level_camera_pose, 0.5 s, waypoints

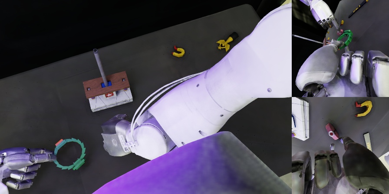R -63 737 169, 3 97 26, 99 0 -11, 25, tips -29 -79 199, -24 -109 196, -14 -76 99, 6 -79 90, 22 -88 79. L -244 711 117, 96 28 3, -29 94 17, 10, tips -40 86 192, -38 103 191, -18 73 100, 1 74 93, 22 80 85. Camera 789, 0 93 38, 100 0 0
R484684292503597526599500489025t500500500i500500500m500500500r500500500l500500500 L439678279596528503471594517010t500500500i500500500m500500500r500500500l500500500

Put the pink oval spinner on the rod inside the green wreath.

R485692294503597526599500490028 L439678279596529503471594517000
